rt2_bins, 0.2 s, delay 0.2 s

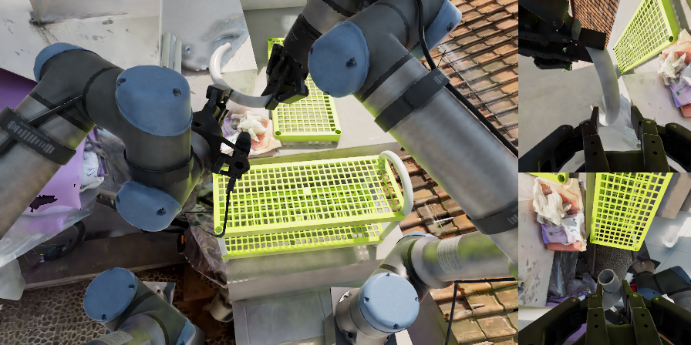R 322 -36 597, -5 45 -89, -95 -31 -10, 25. L 311 55 598, 94 -21 -28, -22 26 -94, 42. Camera -153 -29 1019, 57 2 -82, 3 -100 0

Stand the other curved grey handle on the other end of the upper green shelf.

0 128 128 128 128 128 128 255 132 127 127 128 129 128 132
